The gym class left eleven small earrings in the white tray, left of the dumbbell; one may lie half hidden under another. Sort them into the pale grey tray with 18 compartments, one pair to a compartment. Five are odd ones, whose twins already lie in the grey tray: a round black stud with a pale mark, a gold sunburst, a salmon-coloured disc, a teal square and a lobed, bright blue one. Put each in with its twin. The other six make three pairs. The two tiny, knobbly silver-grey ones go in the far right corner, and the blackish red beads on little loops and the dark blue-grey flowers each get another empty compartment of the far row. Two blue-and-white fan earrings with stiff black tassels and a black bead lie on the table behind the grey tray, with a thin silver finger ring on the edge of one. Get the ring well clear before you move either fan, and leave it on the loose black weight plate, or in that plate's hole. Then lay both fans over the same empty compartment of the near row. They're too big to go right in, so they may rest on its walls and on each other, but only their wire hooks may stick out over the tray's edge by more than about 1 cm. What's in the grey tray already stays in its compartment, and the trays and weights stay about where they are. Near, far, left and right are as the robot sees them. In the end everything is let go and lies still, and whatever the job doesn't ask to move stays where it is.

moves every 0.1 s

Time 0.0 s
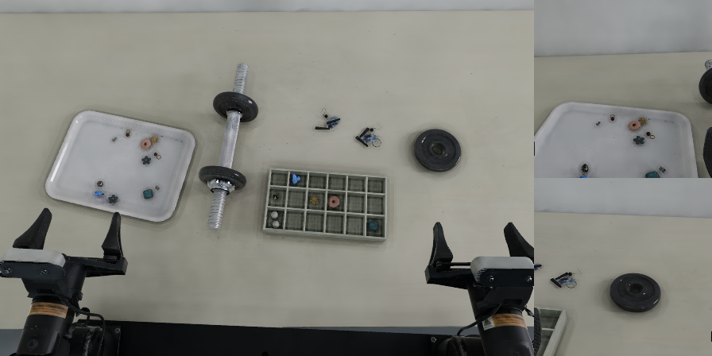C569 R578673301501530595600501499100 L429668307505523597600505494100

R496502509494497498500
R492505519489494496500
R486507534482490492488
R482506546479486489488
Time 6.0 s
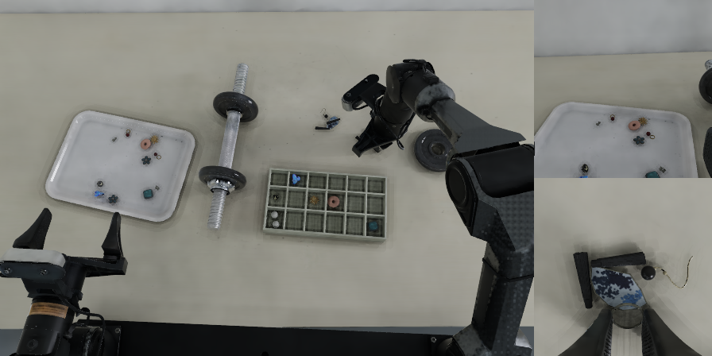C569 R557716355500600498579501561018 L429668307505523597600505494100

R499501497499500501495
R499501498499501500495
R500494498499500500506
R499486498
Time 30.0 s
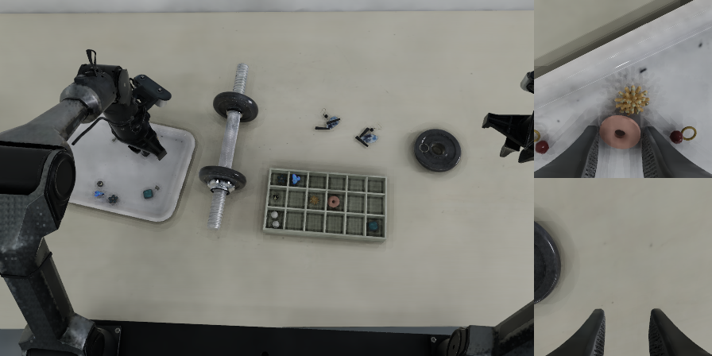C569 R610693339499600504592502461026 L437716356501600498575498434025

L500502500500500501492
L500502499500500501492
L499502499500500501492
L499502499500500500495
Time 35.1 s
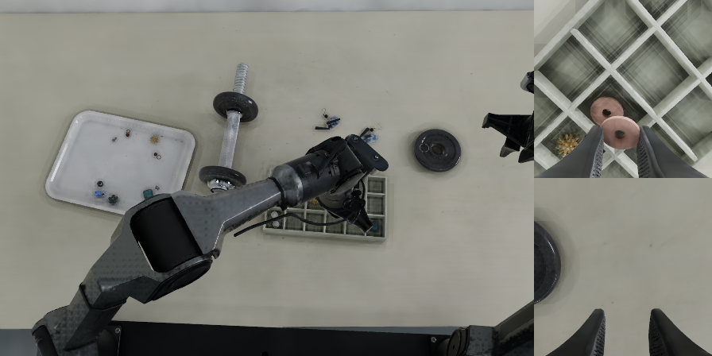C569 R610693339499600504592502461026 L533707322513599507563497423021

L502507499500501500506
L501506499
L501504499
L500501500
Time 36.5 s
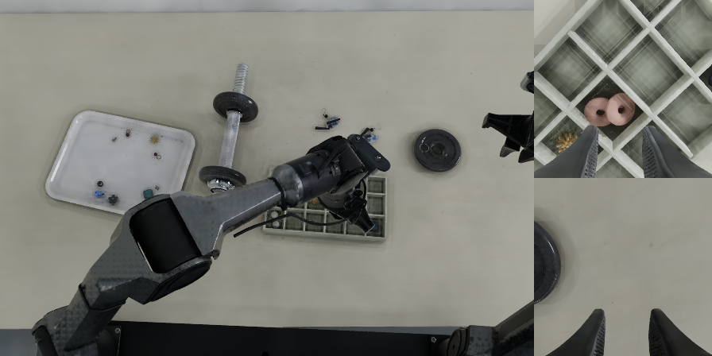C569 R610693339499600504592502461026 L533703322513599507561497421027

L467445503504509499500
L449448504503510501500
L434462505502511504500
L426472505501513506500
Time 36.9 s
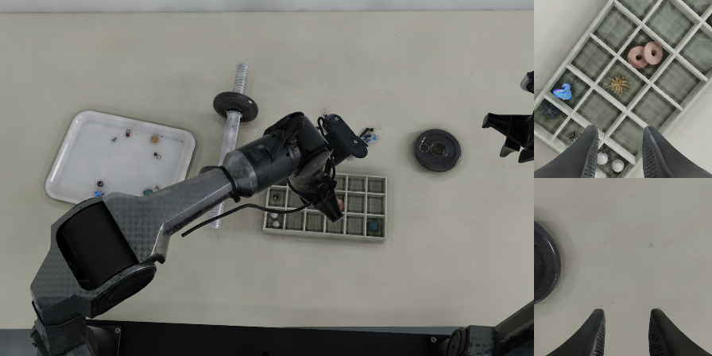C569 R610693339499600504592502461026 L517687323514599509551501414027

L423484504500513507500
L422490504500513508500
L422498503498513508500
L422502503497512508500
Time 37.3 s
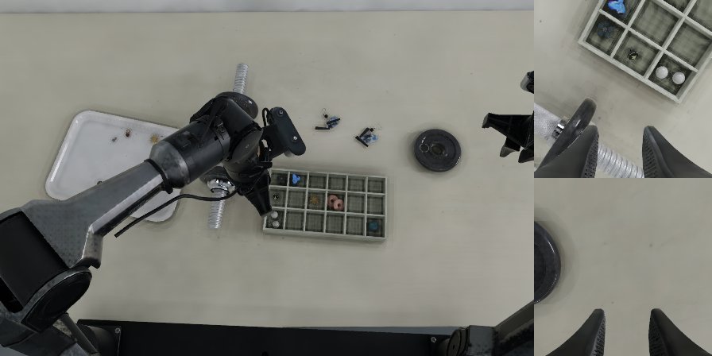C569 R610693339499600504592502461026 L492684325508599507538504408027

L423509502495510507500
L423513502494509507500
L425519502494506506500
L428522502495504504500
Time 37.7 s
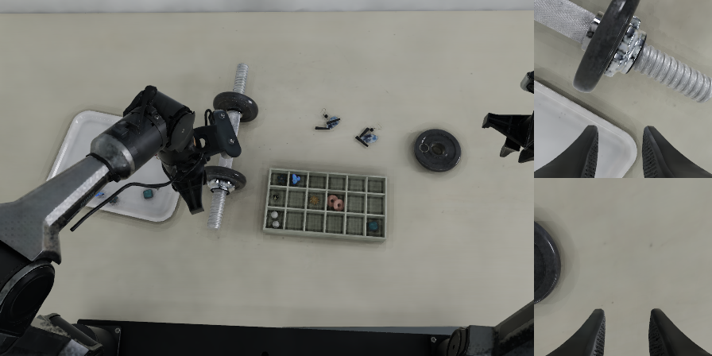C569 R610693339499600504592502461026 L466690327500600500530500405027

L435526503496501502500
L441528504497499501500
L453527504499498500500
L461527503499497500500
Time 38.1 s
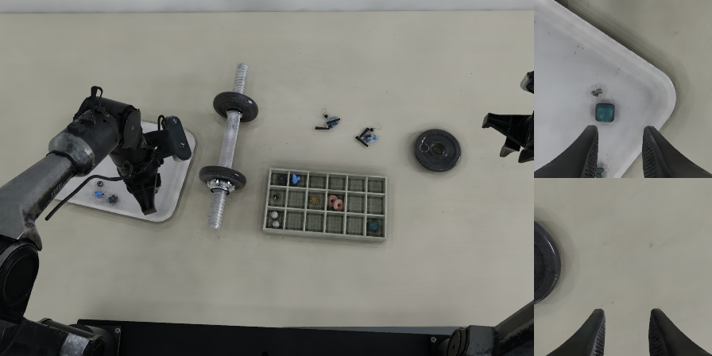C569 R610693339499600504592502461026 L447698328499600497531498405027

L473523501499497499500
L481519500
L490511500
L496506499
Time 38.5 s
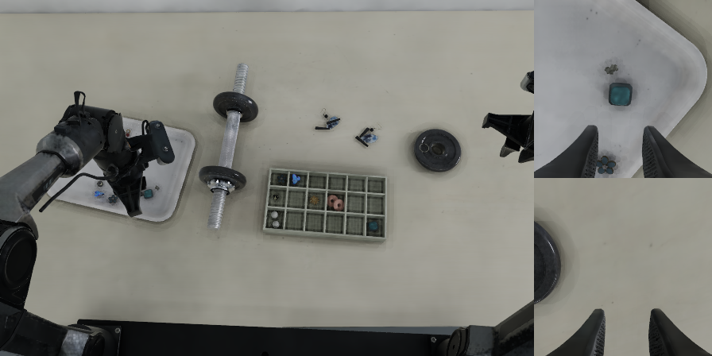C569 R610693339499600504592502461026 L441703329499600498532498405027

L500503498
L501503497
L501503497
L501502498
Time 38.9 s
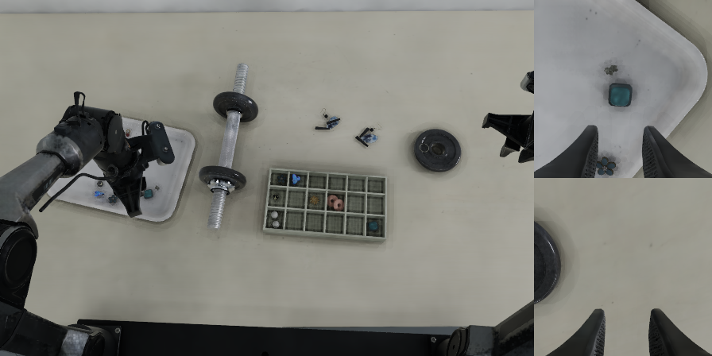C569 R610693339499600504592502461026 L441704329499600497532498405027

L501502498
hold
hold
hold
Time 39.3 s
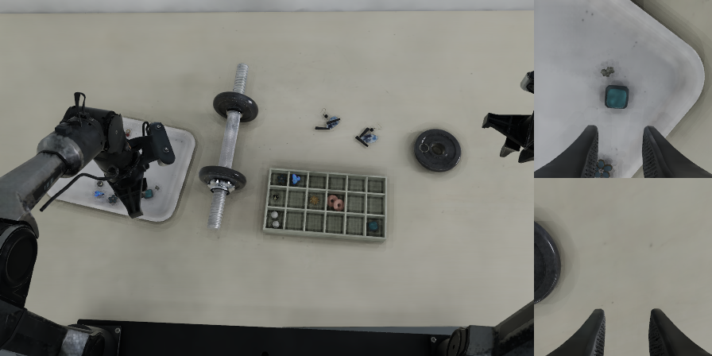C569 R610693339499600504592502461026 L441704328500600497533497406027

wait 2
L502509503
L505519505
L505526505
L504528503
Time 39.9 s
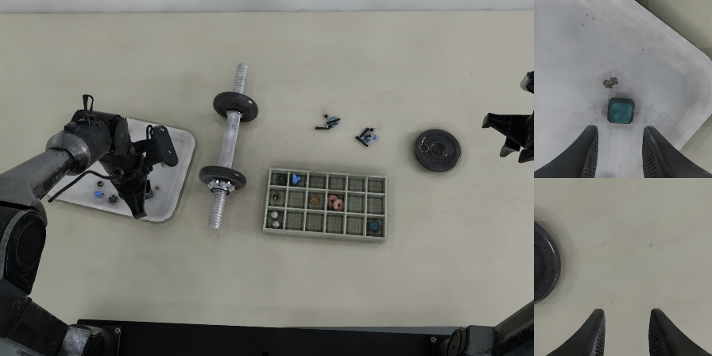C569 R610693339499600504592502461026 L441710329499600496533496406027

L503523502
L503519502
L502511502
L502507501
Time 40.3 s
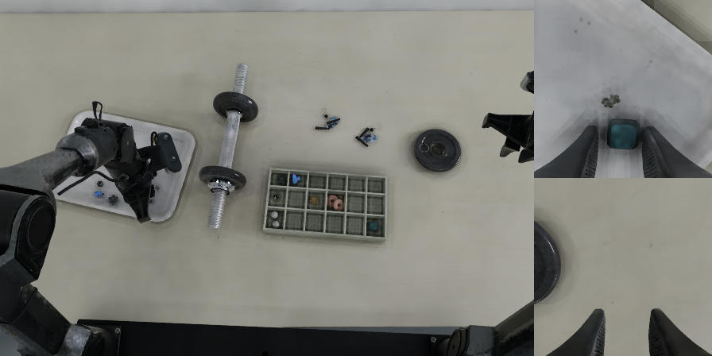C569 R610693339499600504592502461026 L441716329500600496532496405027

L502503501
L502503501
L502503501
L502503501
L502503501501499500495
L502503501501499500495
L502503501501499500492
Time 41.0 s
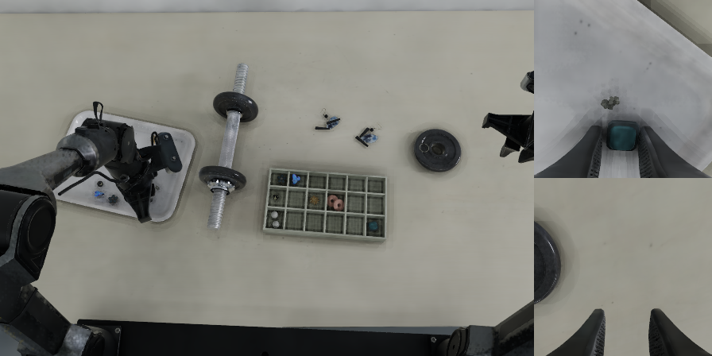C569 R610693339499600504592502461026 L442716329500600496533497406021

L501503501501499500492
L501503501501500500492
L500503500500500500493
L500503500500500500495
